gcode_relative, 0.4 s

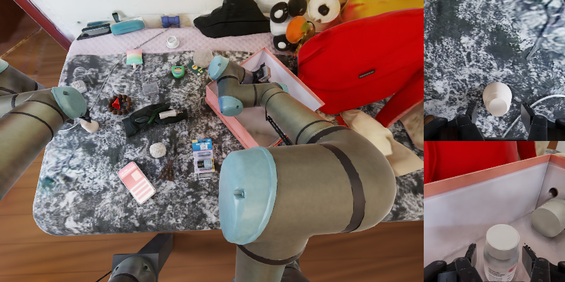R 687 -306 49, 0 -82 -57, -100 0 0, 61. L 573 483 73, -1 0 -100, -11 99 0, 61. Camera 304 -16 713, 26 -2 -97, -3 -100 2

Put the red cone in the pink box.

T1 G91 G1 X0.1 Y0.0 Z23.0 A0.0 B0.0 C0.0 S61.8
T2 G91 G1 X0.0 Y0.0 Z0.0 A0.0 B0.0 C0.0 S60.3
